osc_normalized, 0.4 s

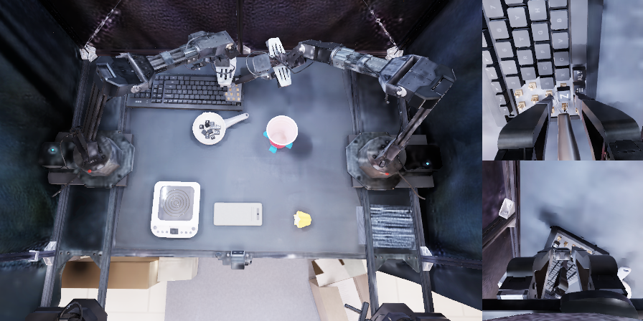R 293 -76 104, 16 53 -83, -90 -28 -35, 23. L 292 44 46, -1 3 -100, 100 -4 -1, 23. Camera -254 -15 1004, 25 1 -97, 1 -100 -1

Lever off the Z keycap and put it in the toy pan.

[0.000, 0.000, 0.000, 0.000, 0.000, 0.000, 1.00, -0.015, -0.001, -0.024, -0.033, -0.031, 0.016, 0.21]
